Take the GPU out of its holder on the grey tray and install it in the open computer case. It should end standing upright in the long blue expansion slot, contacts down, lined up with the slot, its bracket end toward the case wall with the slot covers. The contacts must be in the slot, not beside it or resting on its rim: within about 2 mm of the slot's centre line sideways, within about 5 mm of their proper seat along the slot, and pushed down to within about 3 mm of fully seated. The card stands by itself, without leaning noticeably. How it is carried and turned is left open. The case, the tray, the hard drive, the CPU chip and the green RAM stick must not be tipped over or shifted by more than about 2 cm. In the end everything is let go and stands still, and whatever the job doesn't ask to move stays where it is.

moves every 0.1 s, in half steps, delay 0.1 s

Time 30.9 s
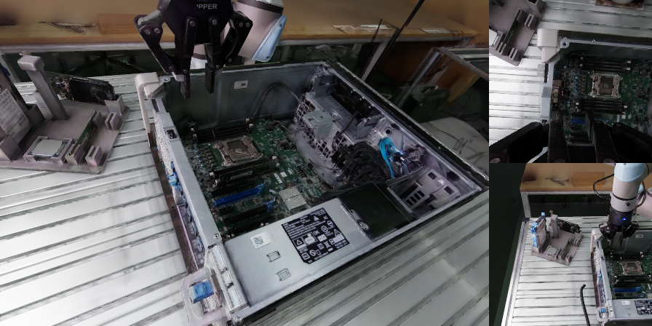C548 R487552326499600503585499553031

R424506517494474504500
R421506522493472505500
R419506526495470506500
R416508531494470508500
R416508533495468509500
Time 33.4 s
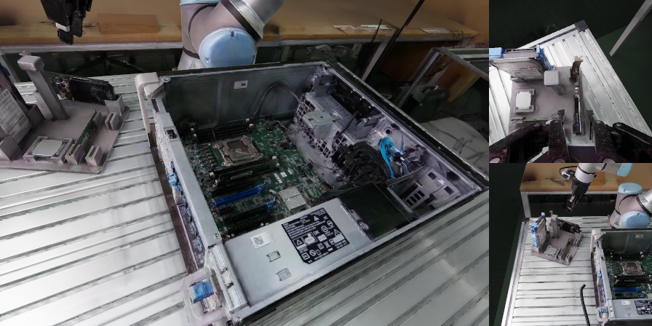C548 R424560370468595497499502600031

hold
hold
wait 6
R496512500
R487546500500498500500
R481588502500496500500
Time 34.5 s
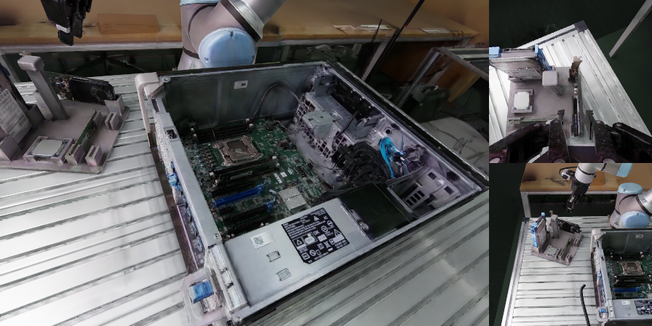C548 R423563370468595498498502600031

R483612507500494500500
R490606511
R497574510499496502500
R500536504
R500508500
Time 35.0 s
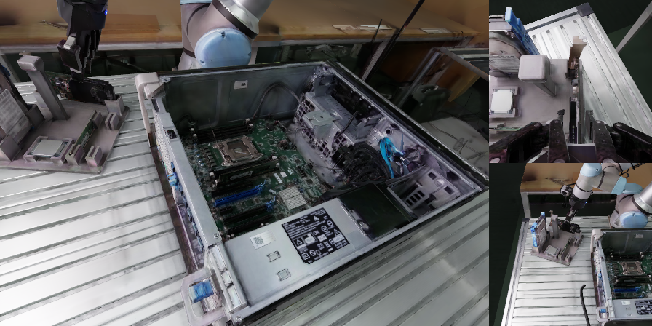C548 R421583371467594496495502600031

hold
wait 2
R500510500
R500524500499502497500
R500524500
R500524500
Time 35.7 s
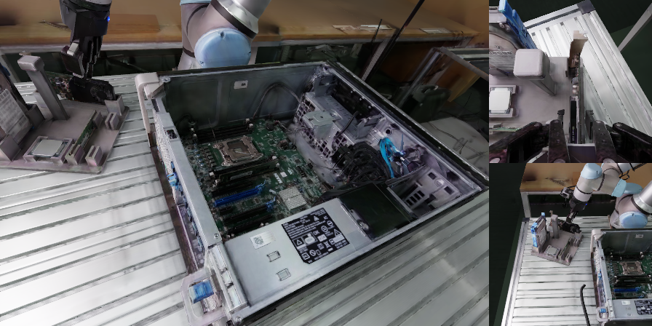C548 R421586371468595496495502600031

R500526500
R502524501
R502516501
R502510501
R500510500500500500469
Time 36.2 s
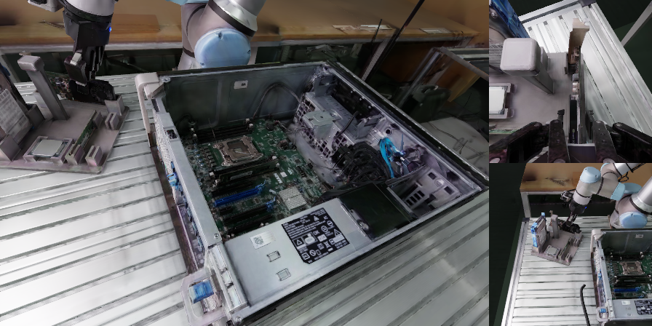C548 R421590371468595496495503600031

R500506500500500500469
R500502500500500500470
R500500500500500500484
R502500501500500500483
R502500501500500500483
hold
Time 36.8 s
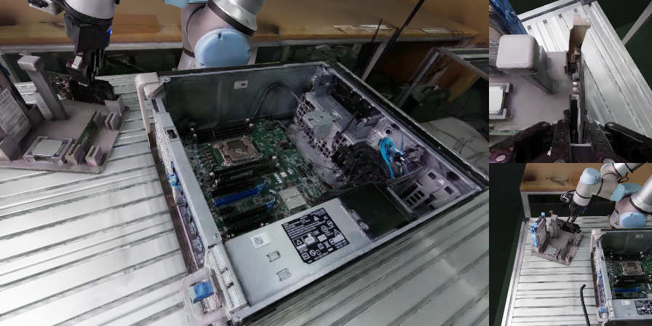C548 R421590371468595496495503600017

hold
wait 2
R500488500
R500476500
R498450499
R496436498
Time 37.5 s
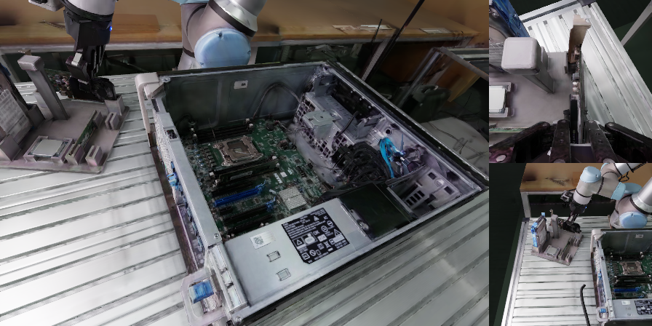C548 R421587371469595496495502600017

R496416498
R497410501
R497404501
R497404501
R498404499
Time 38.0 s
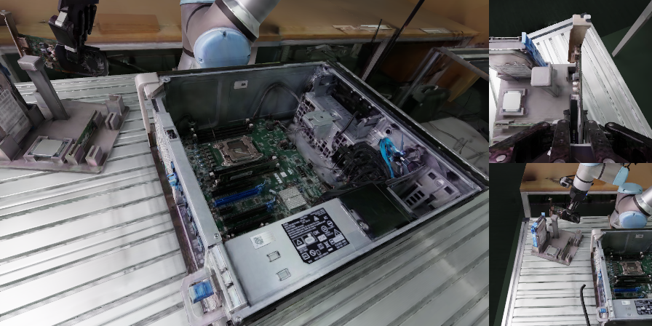C548 R421568371469595496495502600017

R498402499
R498418499
R498432499
R498464499
R498482499
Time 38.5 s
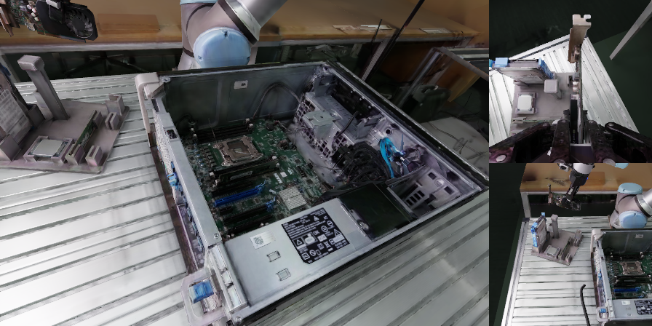C548 R421551371469595496495502600017

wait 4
R500496496
R506494485
R517490466499496497490
R529488448500492496490
R540486431499490493490
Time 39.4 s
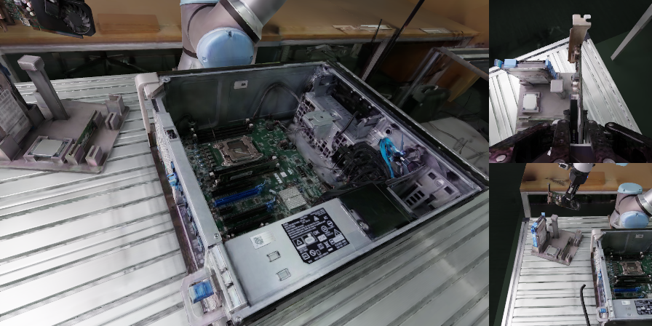C548 R423549366470595495493503600017

R554484417501488494490
R568482407501488494490
R583480399503486495490
R597482395504484493490
R613484394504484493490
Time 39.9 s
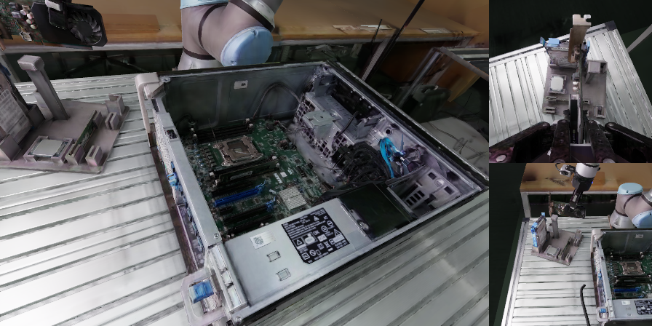C548 R439545345475597493483503599017

R630486396505482496490
R645488401504484497490
R657490409505482498490
R665494423504484500490
R670496436504482502490
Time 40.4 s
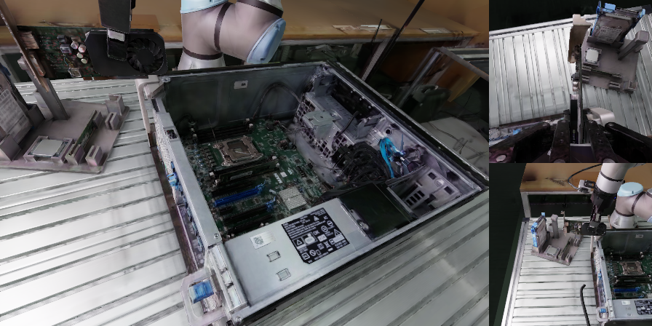C548 R471542324478597493470500595017

R670498453504484502490
R664500465504484502490
R653502477503488504490
R636504489501488503490
R614504498501492503490
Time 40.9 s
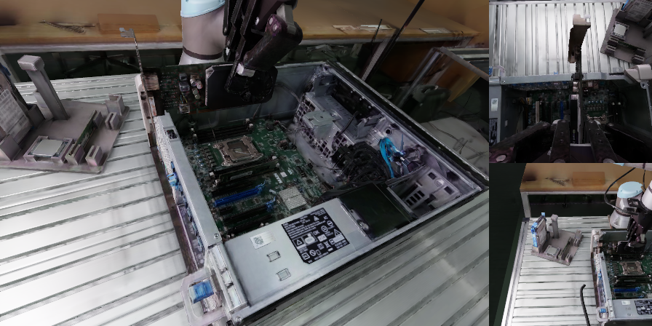C548 R507542316477597492460498592017

R587504502501492503490
R553504502
R521502502
R504502502
R500500500
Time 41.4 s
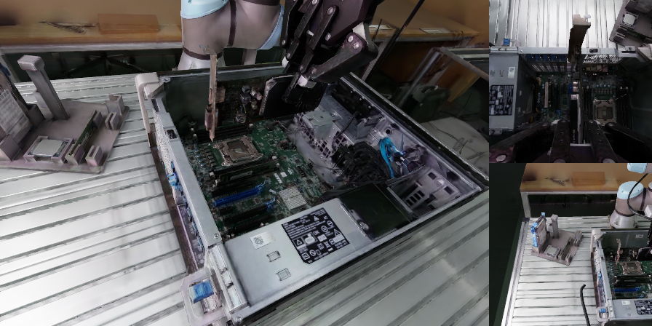C548 R519542316476597491457497590017

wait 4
R502520496
R500568487
R498630479
R492674480
R488682494
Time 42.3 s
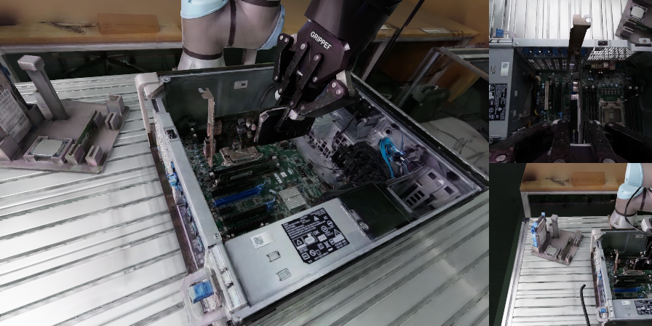C548 R519561313476597491457497590017

R486658509
R489606512
R494550508
R496514503
hold
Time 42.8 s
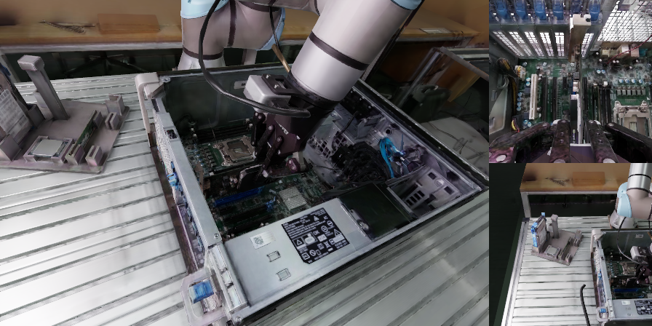C548 R517583314476597492457497590017

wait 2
R496502498
R493502496
R491504495
R491506495
R493506496
R493506496497500501490
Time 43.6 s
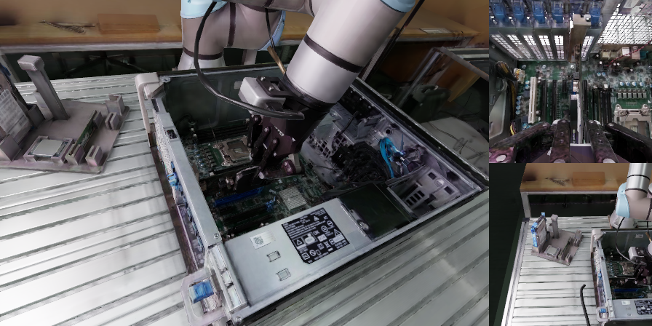C548 R515583313476597491457497590017

R495504497
R496506498
R496506498
R496508498
R496508500
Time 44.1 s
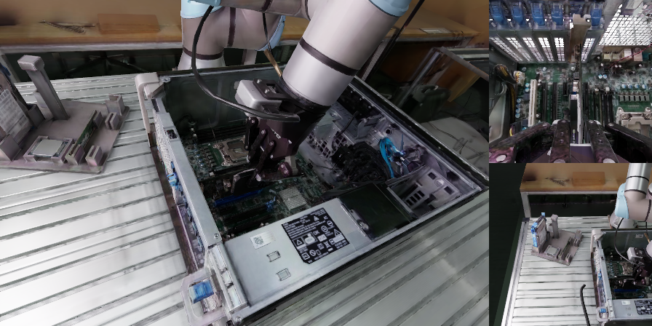C548 R514585313476597490457498590017

R497508501
R499508502
R500506500
R500506500
R500506500
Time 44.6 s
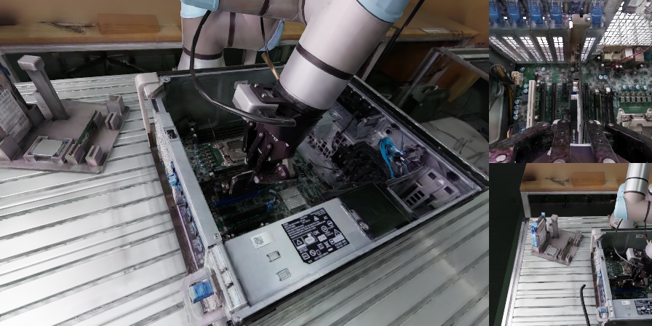C548 R514586313476597490457498590017

R500506500
R500506500
R500506500
R501506498
R500506500
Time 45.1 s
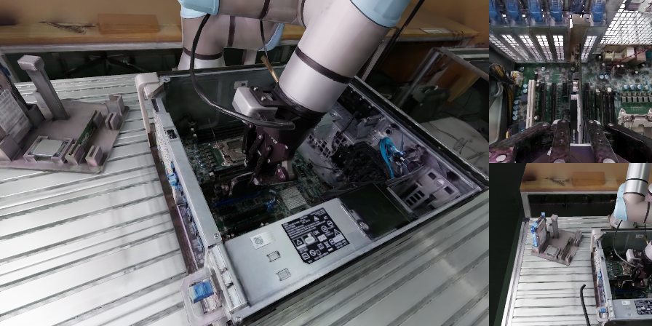C548 R514587313476597490457498590017

R500506500
R500506500
R500506500
R500504500
hold
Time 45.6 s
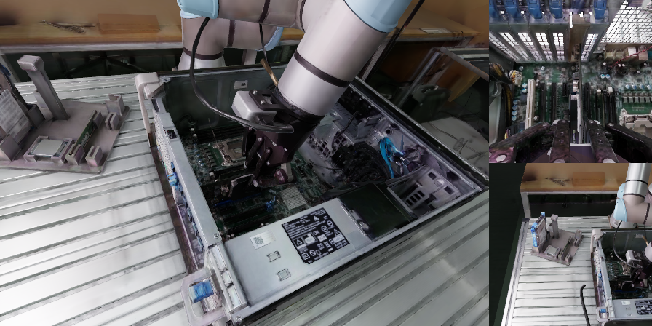C548 R514588313476597490457498590017

hold
hold
R500500500501500498515
R500500500501500498515
R502500501500500500515
R502500501500500500506
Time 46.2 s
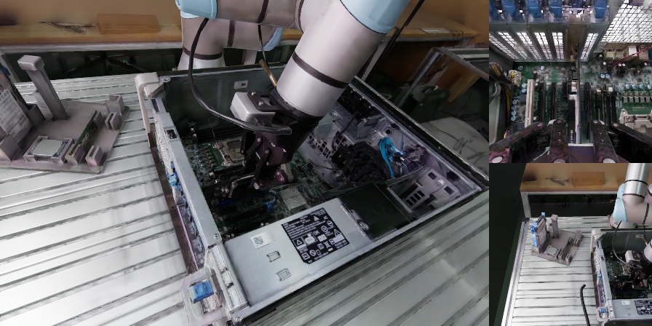C548 R514588313476597491457498590032

hold
hold
hold
hold
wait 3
R500482500500500500513
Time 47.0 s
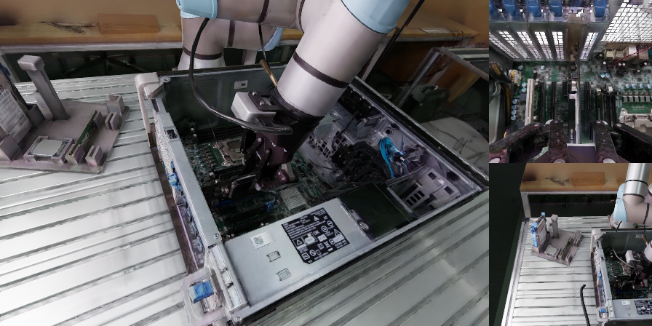C548 R514588313476597491457498590032

R500462500500500500513
R503428499499500502535
R504410500499500502523
R511396501500500500540
R513394505500500500530
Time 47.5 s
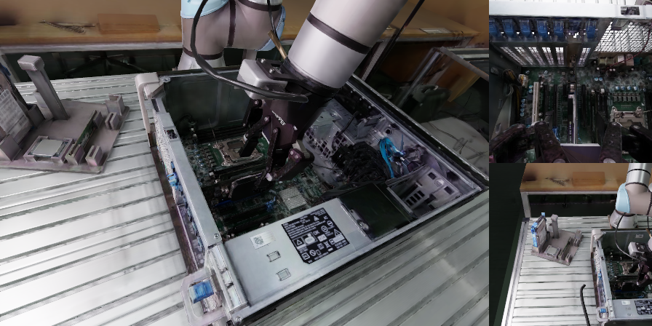C548 R514573313476597491457497590068

R517394506498500499523
R517394506498500499511
R510412503
R506430501
R502464501
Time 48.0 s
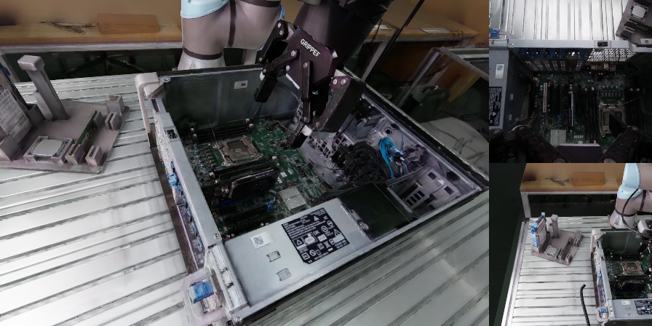C548 R517553314476597491457498590090

R501484498
hold
hold
hold
hold
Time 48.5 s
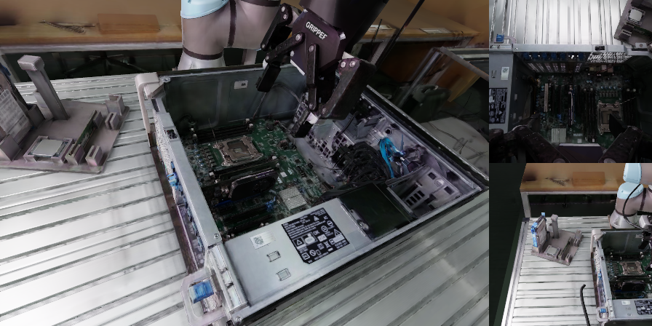C548 R517551314476597491457498590090

hold
hold
hold
hold
hold
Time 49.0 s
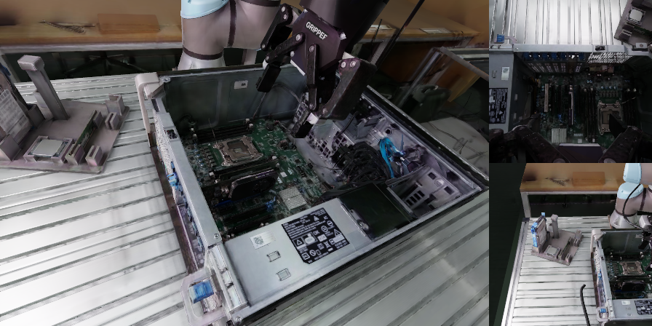C548 R517551314476597491457498590090

hold
hold
hold
hold
hold
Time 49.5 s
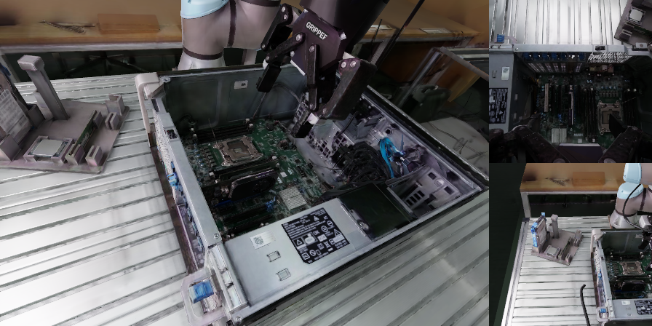C548 R517551314477597491457498590090

done
